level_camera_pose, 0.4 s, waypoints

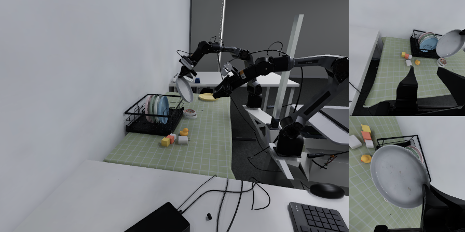R 37 260 1254, -61 79 7, -64 -54 55, 4. L 195 263 901, -71 60 36, 30 -20 93, 60. Camera 576, 0 39 92, 100 0 0
R509565563439579507436446555004 L549566475429560536530480593060

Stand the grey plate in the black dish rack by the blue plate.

R500562555421548538450413507000 L565577453421559513509491599089
